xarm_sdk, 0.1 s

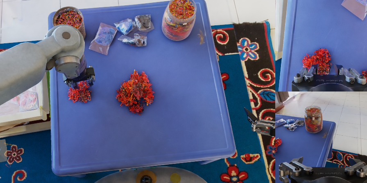R 302 -334 191, 78 22 -58, 26 -97 -1, 104. L 445 167 49, -1 1 -100, 13 -99 -1, 38. Camera 117 26 994, 29 -3 -96, -11 -99 0
right.set_servo_cartesian([301.6, -333.7, 190.7, -178.6, -54.4, 14.0])
right.set_gripper_position(850)
left.set_servo_cartesian([445.3, 166.6, 48.6, -179.5, 0.6, 7.3])
left.set_gripper_position(312)

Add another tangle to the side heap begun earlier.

left.set_servo_cartesian([414.4, 118.1, 71.6, -179.9, 0.2, 4.3])
left.set_gripper_position(366)
